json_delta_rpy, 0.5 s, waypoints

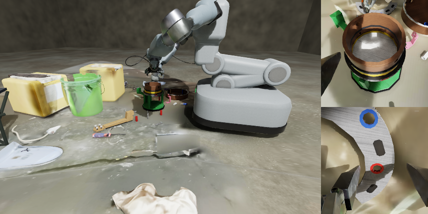R 502 -324 38, 26 -4 -97, 16 99 1, 60. L 368 20 306, 19 -74 -64, -97 -25 0, 100. Camera 43 1275 603, 20 -89 -40, -98 -22 0

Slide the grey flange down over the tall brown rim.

{"right": {"position": {"x": 5.4, "y": -4.4, "z": -23.4}, "rotation": {"roll": -0.2, "pitch": 0.4, "yaw": -0.3}, "grip": 0.19}, "left": {"position": {"x": 0.1, "y": -0.2, "z": 0.0}, "rotation": {"roll": 0.0, "pitch": 0.0, "yaw": 0.1}, "grip": 1.00}}
